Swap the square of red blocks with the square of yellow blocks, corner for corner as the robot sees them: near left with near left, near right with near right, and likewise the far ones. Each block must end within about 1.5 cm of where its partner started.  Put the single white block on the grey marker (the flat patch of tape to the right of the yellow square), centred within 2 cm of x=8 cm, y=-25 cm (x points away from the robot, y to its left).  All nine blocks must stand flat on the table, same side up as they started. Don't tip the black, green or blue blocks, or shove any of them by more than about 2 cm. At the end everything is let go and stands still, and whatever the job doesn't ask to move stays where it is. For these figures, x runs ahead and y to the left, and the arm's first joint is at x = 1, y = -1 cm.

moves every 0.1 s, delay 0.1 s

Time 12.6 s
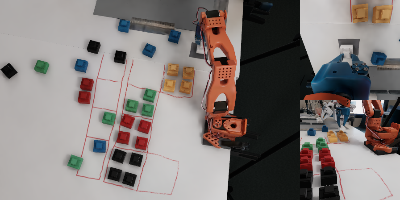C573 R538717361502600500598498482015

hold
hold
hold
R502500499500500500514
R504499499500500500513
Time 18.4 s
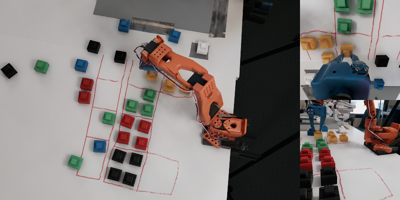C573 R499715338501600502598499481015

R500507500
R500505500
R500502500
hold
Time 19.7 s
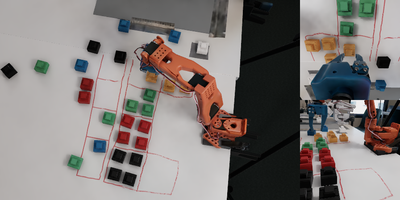C573 R499712335502600502598499479027

R494492468500503500500
R494493467501502501500
R495495468501502501500
R496498466501502501500
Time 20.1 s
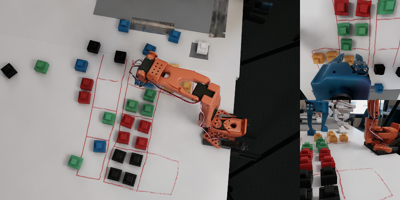C573 R497710321503600501597497474027

R496498468
R497500468501501502500
R499502469501502502500
R499501473500501502500
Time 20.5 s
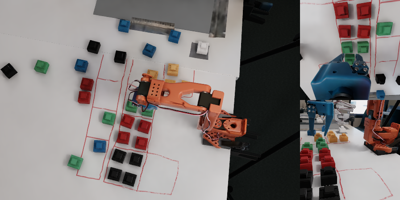C573 R496711308503600502595498470027

R499500482
R499503486500501501500
R499505488
R500505489
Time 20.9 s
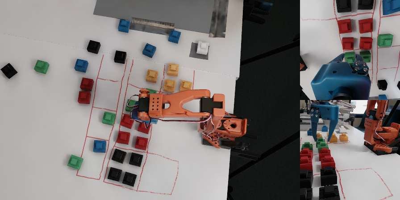C573 R495712301501600503595500469027

R500503494
R500504498
R500506500
R501507500
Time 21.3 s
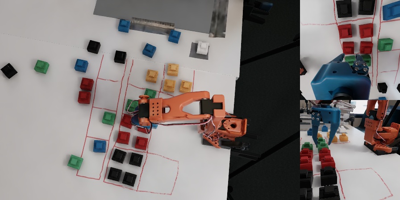C573 R495714300500600503595501469027

R501507500
R501507500
R500507500
R500504500
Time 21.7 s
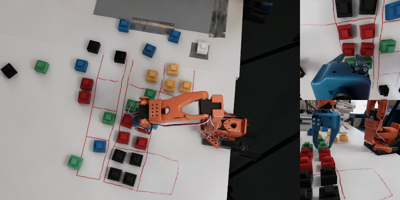C573 R495717300500600503595501469027

hold
hold
hold
R499500500500501501480
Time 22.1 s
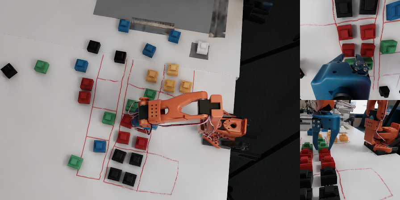C573 R495717300500600503595501469027

R498500500500501501480
R497500501500500500487
R496500501500500500492
R499489502500500499492
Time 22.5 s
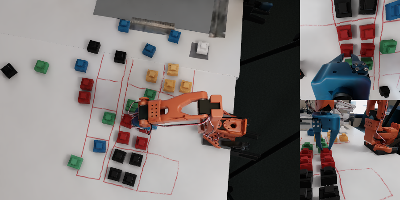C573 R495717300500600503595501468015

R500476502500500499492
R501472509500499501490
R502474516500497503490
R509483525500497502490
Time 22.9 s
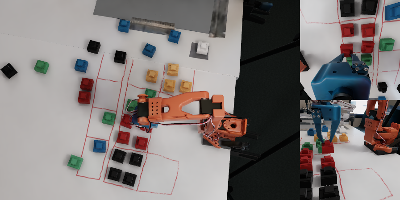C573 R497709301504600503596497473015

R513489532500497502490
R513493527500498501490
R516496526500497500490
R520497529500496500490
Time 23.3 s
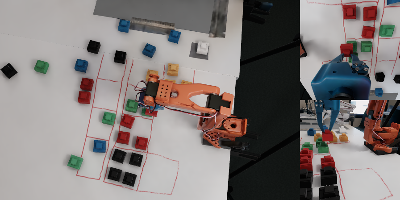C573 R501706312501600503598499480015

R517497525500498500490
R517497524500498500490
R522498527500496499490
R519498523
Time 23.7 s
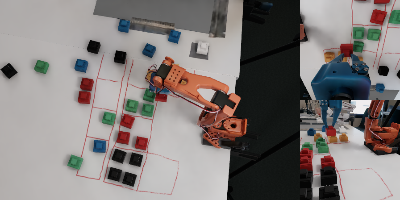C573 R507706321502600502599499485015

R520499522500499500490
R524500525500496500490
R520500521500498500490
R521501520499498500490
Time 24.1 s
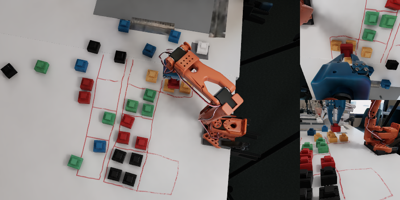C573 R516706331502600501600498491015

R524502523500496500490
R522503520500498500490
R515507516
R512511513501499501490
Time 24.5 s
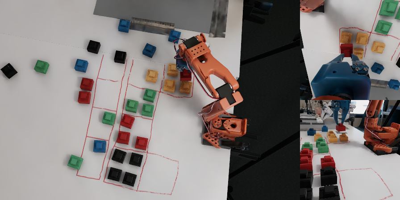C573 R524708338503600500600497496015

R511511509
R507511504
R504511502
R503509501
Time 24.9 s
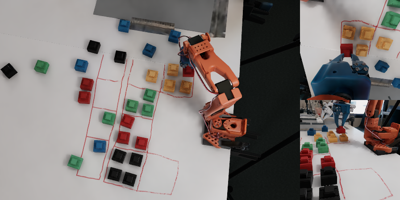C573 R526713340502600501600498497015

R503507501
R503507501
R503507501
R503507502
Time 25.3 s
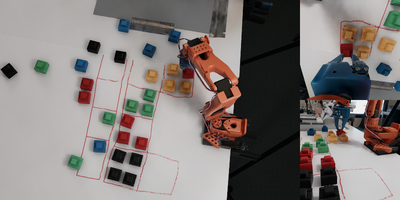C573 R526716340502600501600498497015

R503505501500499500490
R503502501
R502500502
R502500501
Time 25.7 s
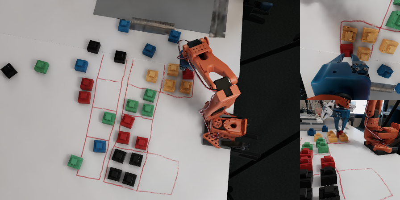C573 R526717340502600501600498498015

R502500501
R503500502
R502500501
hold
hold
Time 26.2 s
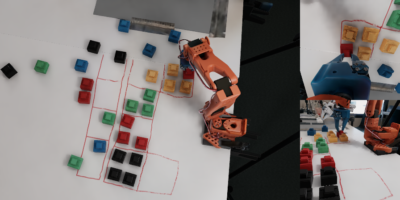C573 R527717341502600501600498498015

R503499500500501500514
R504498500500500500513
R503490500500500500510
R500482500
R492481501501502501500
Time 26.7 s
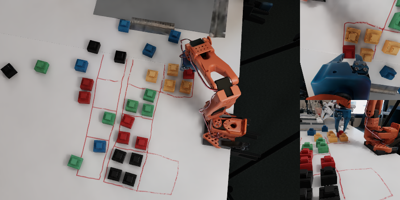C573 R528715339504600497600496497026

R484484503503503501500
R472488500502504501500
R464491497502504501500
R467495496501503500500
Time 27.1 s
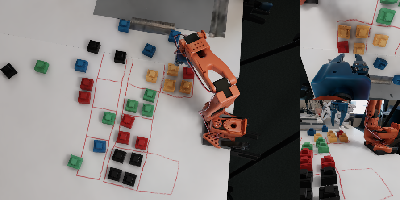C573 R520710341502600501599498488026

R467499496501503500500
R467503494500504500500
R470503493500503500500
R479501495
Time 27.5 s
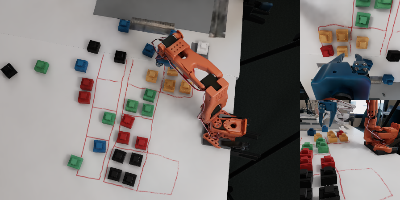C573 R508711339502600501598498482026

R484503495500501500500
R485505495
R486505495501501501500
R490502497
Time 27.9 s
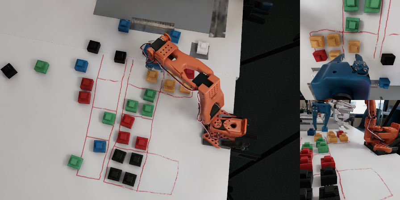C573 R503713338503600500598497479026

R493503498
R495505499
R496506498
R497506498
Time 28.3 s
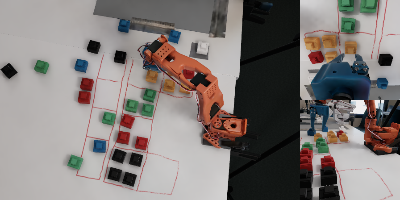C573 R501714339501600503598500479026

R498508497
R498507497
R498503497
R498501497
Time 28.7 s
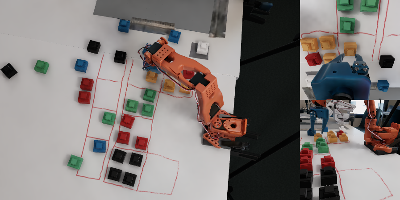C573 R502717339501600502598499479026

R497500497
R497500497
R497500498
R498500498
R498500498
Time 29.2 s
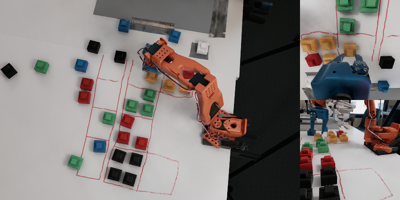C573 R501717338502600502598499480026

hold
hold
hold
hold
R498499501500500500480
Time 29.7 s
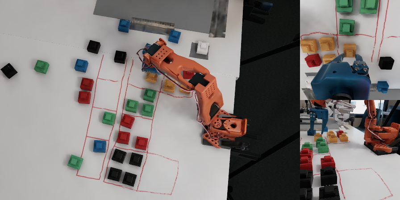C573 R501717338502600502598499480026

R497498501500500500480
R497500501499500499488
R497500500499500499492
R498487500500500500492
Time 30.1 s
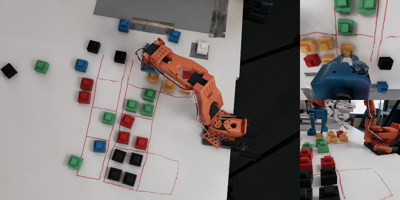C573 R500717338502600502598498479015

R499475498500500500492
R496473493
R494475486
R493483476501502501490
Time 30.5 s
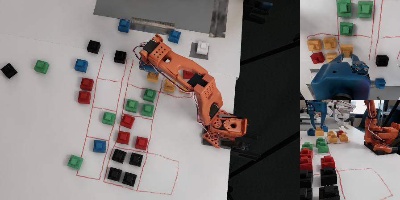C573 R499709334504600500598496479015

R491490468501503501490
R493494468501501501490
R496497468501501501490
R496498466501502501490
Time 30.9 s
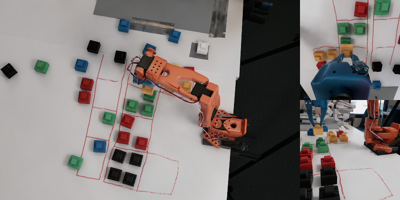C573 R496706322503600502597498474015

R495499469500502501490
R497501469500502501490
R498503467500502501490
R498503470500501501490
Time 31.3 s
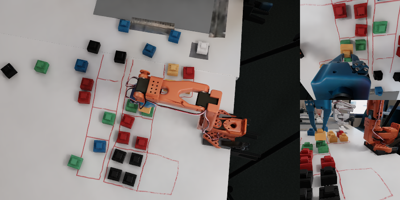C573 R494707308503600502595498470015

R499509478
R500513484500500501490
R501511489
R501510494
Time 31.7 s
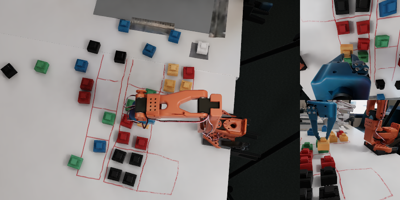C573 R494711301502600503595499469015

R500510498
R501509500
R501508500
R501508500
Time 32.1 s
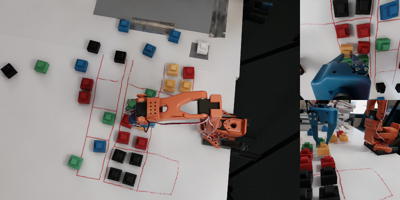C573 R493714300499600503595502469015

R501508500
R501508499
R501506499
R502504500
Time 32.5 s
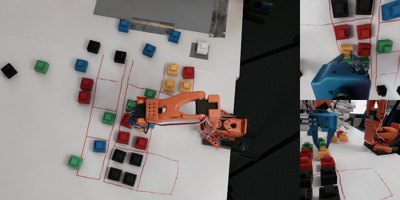C573 R493716300500600503595501469015

R502502500
hold
hold
hold
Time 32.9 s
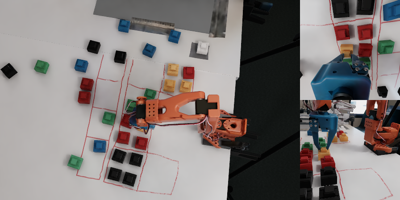C573 R494717300500600503595501469015

R503500500500501500514
R504498499500501500513
R503490499500500500510
R501481499
R498482492500498501500
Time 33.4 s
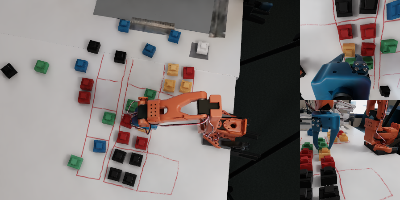C573 R496715300504600503595498468026

R495484484500496502500
R496491481500494501500
R497497480500494501500
R498503482500495501500
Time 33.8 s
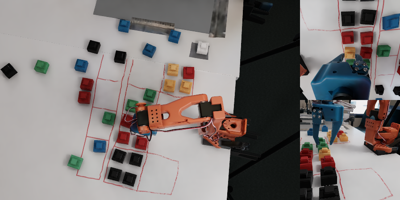C573 R494711292500600503597501475026

R499506485500496500500
R498506489500497500500
R499503494
R499504498
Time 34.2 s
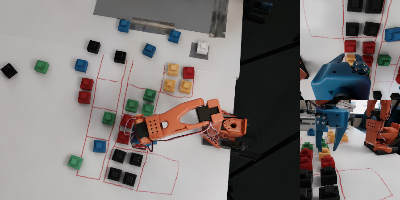C573 R495713288502600503598499479026

R498506499
R499507499
R501508500
R501508501
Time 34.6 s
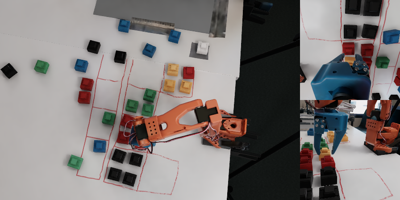C573 R493715287499600503598502479026

R501507500
R500504500
hold
hold
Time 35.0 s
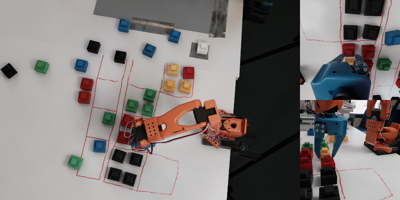C573 R493717287499600503598501479026

hold
R499502501500499500480
R498502501500499500480
R498501501500499500488
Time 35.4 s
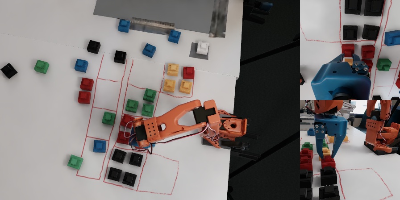C573 R493717287499600503598502479015

R497501501500500499492
R498488502500500499492
R500477503500500499492
R497473509
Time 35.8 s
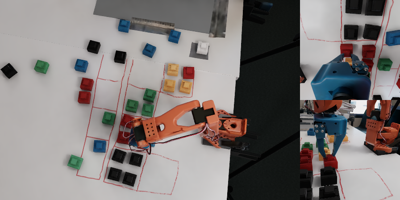C573 R494714288504600504598497479015

R496474516
R497483527
R497489535500501501490
R499492537
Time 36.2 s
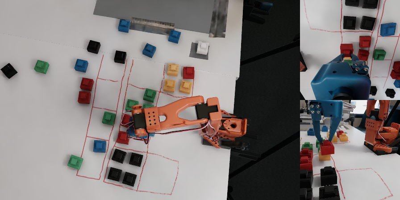C573 R493708296503600503598498482015

R500494537
R502496538
R503496538
R505497537500500500490
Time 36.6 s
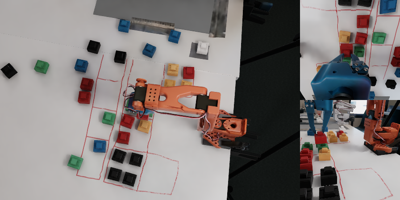C573 R493706310501600503598500482015

R506499538
R507499538
R508500537
R510502537
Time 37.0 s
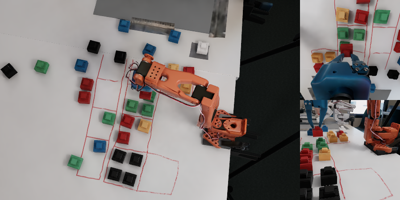C573 R495706325501600502598499483015

R510502535
R507501523
R506506516
R506511515499500499490
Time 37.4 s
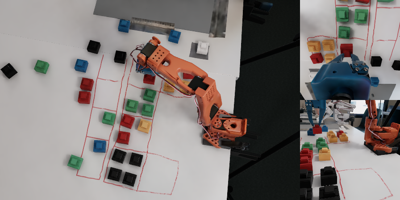C573 R498708334502600502598498482015

R506512514
R503510509
R501508506
R502508504
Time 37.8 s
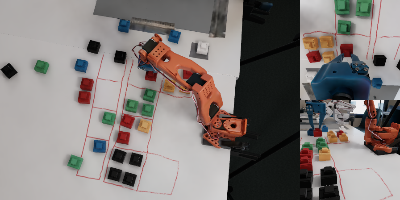C573 R498712338501600502598499482015

R503509502
R503507502
R503507502
R503507503
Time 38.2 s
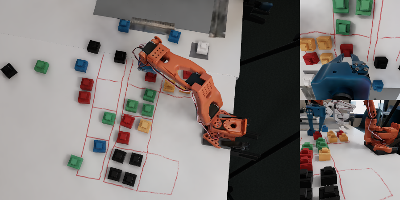C573 R498716338502600502598499482015

R503505503
R503502502
R502500502
R502500502
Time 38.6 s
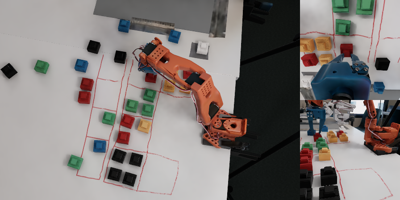C573 R498717338502600502598498482015

R502500502
R502500502
R502500502
hold
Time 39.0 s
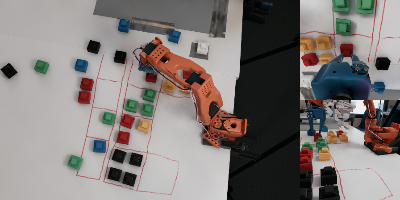C573 R499717339502600502598498482015

hold
hold
R502499500500500500514
R504498500500500500513
R503490500500500500511
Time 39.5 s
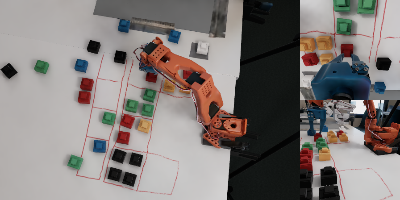C573 R500718338504600500598496482024

R501480500
R508481498
R513483499502501502500
R524489494
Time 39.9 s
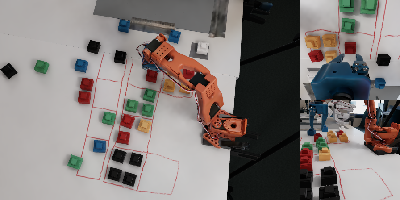C573 R503711338502600502598498482027

R531492490
R528493491501502501500
R528498491
R528502490
